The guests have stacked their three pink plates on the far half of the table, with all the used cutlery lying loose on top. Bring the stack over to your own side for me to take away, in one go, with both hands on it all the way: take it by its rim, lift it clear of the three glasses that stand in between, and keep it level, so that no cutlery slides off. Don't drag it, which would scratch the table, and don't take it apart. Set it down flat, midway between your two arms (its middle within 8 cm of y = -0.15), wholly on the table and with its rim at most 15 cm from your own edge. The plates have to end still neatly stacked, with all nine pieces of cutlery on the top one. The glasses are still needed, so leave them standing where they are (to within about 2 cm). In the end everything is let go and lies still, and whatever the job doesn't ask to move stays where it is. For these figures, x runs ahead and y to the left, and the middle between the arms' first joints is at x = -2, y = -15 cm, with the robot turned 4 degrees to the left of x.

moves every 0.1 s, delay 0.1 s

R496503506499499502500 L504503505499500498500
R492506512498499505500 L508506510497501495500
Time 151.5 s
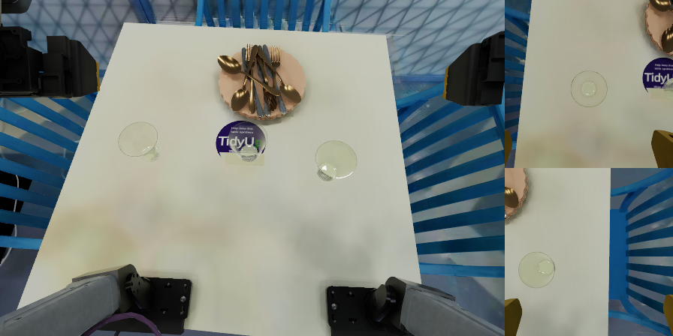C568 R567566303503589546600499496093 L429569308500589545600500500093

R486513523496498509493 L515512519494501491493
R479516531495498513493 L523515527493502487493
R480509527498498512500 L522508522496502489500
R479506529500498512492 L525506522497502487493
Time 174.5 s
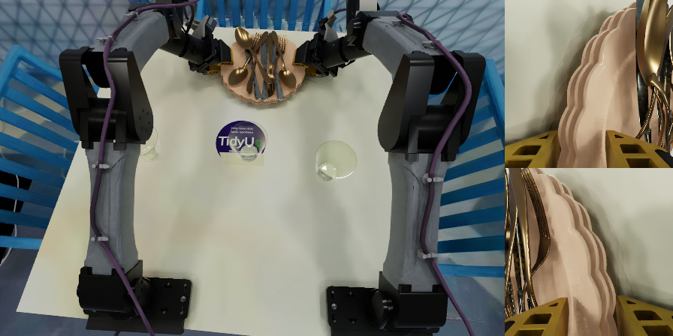C568 R523639381433568529571570501028 L477641382569569522572431493027

R485509494499497500490 L518499490497503496490
R485509494499497500490 L518499491497503497490
R485509494 L517500491497503497490
R482496497501496502490 L520485494501504496490
R479483499503495504490 L522471498504505495490
R477472500504494505490 L523460499505505494490
R476461500505493506490 L524449500506505494490
R476452501505493506490 L524440500506505494490
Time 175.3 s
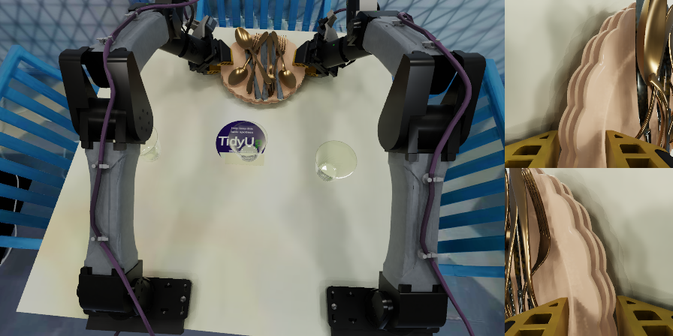C568 R523639380433568528571570500028 L477641381569569522571430493027

R476445502506493506490 L524433501507505494490
R476441500506493506490 L524429499507505494490
R476442497505493506490 L523430495506504494490
R476444493505493505490 L524433492505505494490
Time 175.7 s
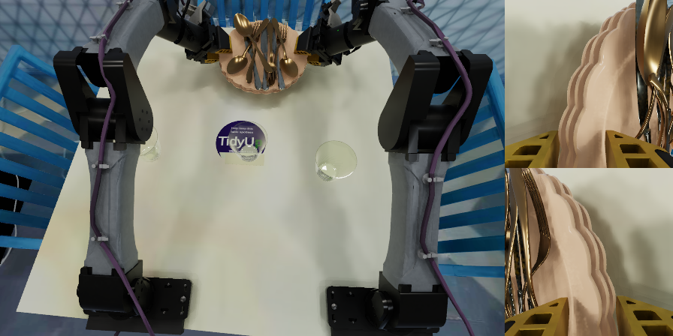C568 R523629382433568529571570502028 L477631383569568523571431492027

R476445492505493505490 L523434490505505494490
R475447492505493505490 L523435491506504494490
R477450492505493504490 L524441491506505493490
R477458492505494504490 L524448491506505493490
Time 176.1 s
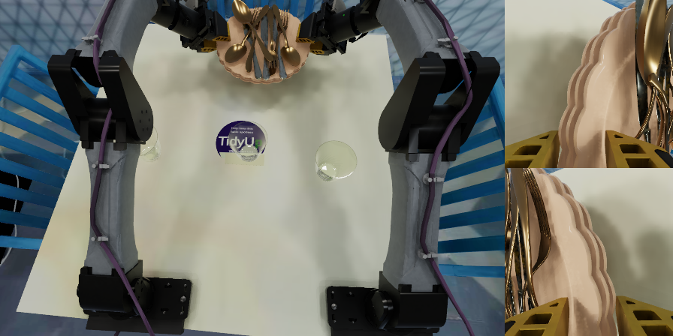C568 R523620382432567529571571503028 L477621382569568523571430492027

R475463494506493505490 L523452492506505494490
R475473494505493505490 L523461492505505494490
R476473495505494505490 L523462493506505494490
R476474496506494505490 L524463495507505494490
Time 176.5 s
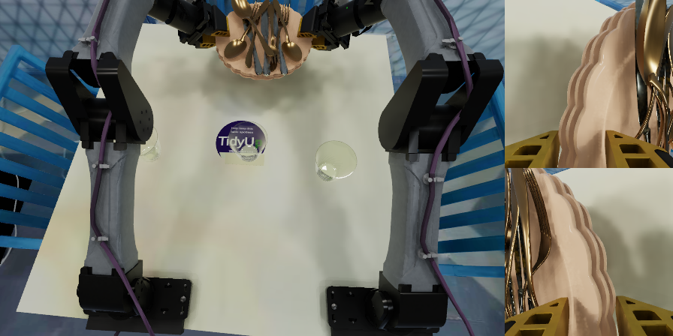C568 R523617381432567529571571503027 L477618381569569523572430493027

R476474497506494504490 L524464496507505494490
R476474497506494504490 L524464496507505494490
R476474497506494504490 L524464496507505494490
R477474497506494504490 L524464496507505494490
R477474497506494504490 L524464496507505494490
R477474497506494504490 L524464496507505494490
R477475498506494505490 L524464496507505494490
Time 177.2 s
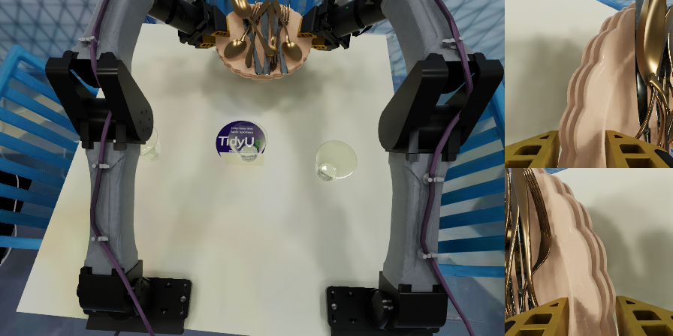C568 R523616381432567528571571502027 L477618381569569523571430493027

R477475498506494505490 L524464496507505494490
R477475498506494505490 L524464496507505494490
R477475498506494505490 L524464497507505494490
R477476498506494505490 L523464497508505494490
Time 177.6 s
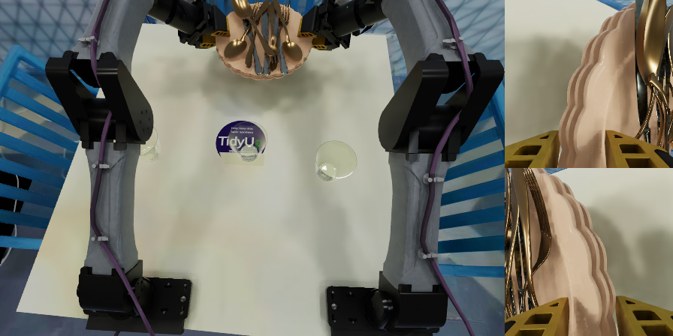C568 R523616380432568528571571502027 L477618381569568523571430493027

R477476498506494505490 L523465497507505494490
R477478498506494505490 L524467496507505494490
R477478498506494505490 L524467496507505494490
R477465499510494504490 L524460498510505494490
R477452500514495504490 L524453499514505494490
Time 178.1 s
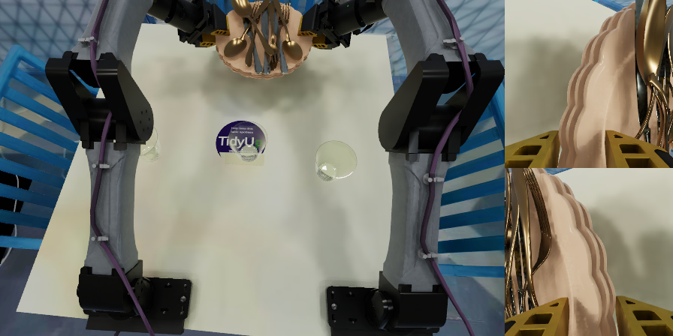C568 R523616381432567529571570503027 L477617381569568523571430493027

R478453498514495505490 L524452496514505495490
R477451496514494505490 L523449494514505495490
R478446495516494505490 L523444492515505495490
R478446493516495505490 L524444490516505496490
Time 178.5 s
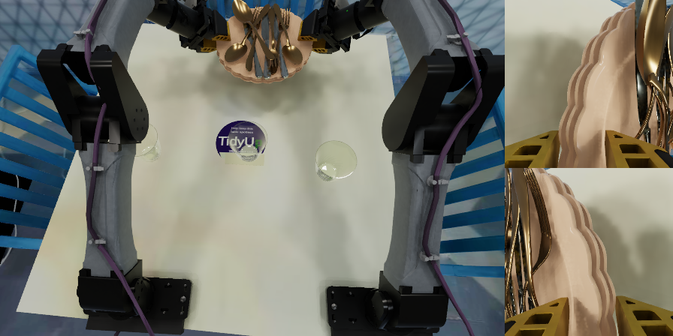C568 R523617379433568528572570502027 L477619380570568522570429494027

R480448487515495506490 L524446483514505496490
R481450484514495506490 L525447480514505496490
R483450480514495505490 L525445475514505496490
R484449476514495505490 L525443471514505496490
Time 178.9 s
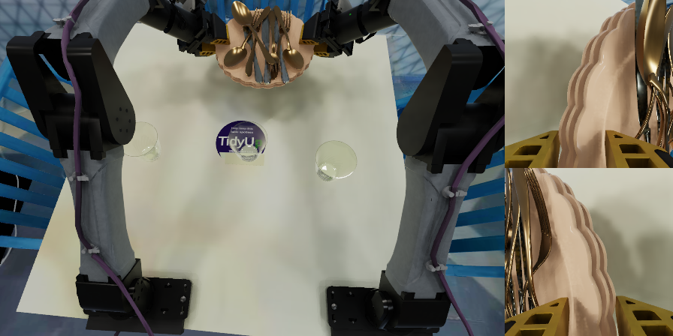C568 R523615373433568528572570502027 L477617374570567522570429494027

R486447470514496505490 L525440465514505496490
R488445467514496505490 L524437462515505496490
R488449477513496505490 L524441472515505496490
R488453477513496505490 L523445472515504496490
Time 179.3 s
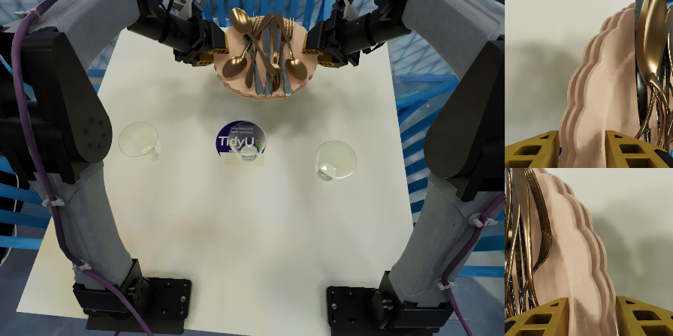C568 R524611363433568528572570502027 L477613364571567522570429494027

R489458472512496505490 L523451467514504496490
R489465469510496505490 L523457465511505496490
R490468467510496505490 L522459463511505496490
R491470467511496506490 L521461462512505496490
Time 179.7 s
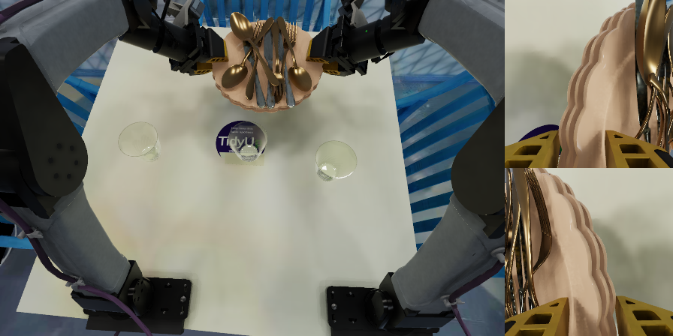C568 R524605352433568529572570503027 L478608353571567523570429492027

R490474465510496506490 L519466460511504496490
R490476463509496506490 L519468458511504496490
R491477464510496506490 L518468460512504496490
R492479464510496506490 L518470460512504497490
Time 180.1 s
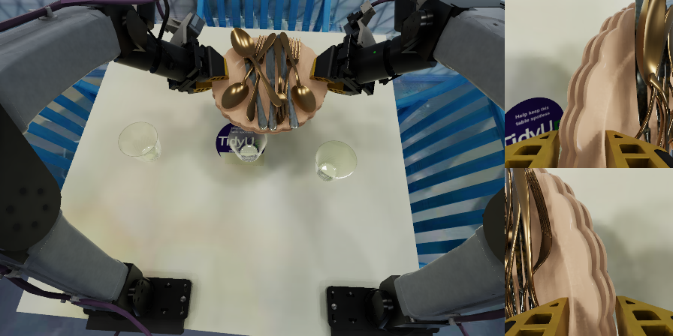C568 R525605338433568529572569502027 L479607340571566523569428493027

R492480463510496506490 L517471459511504497490
R492481463509497506490 L516473459511503497490
R492483464509497505490 L515474460511503496490
R492485465507496505490 L514475463510503496490
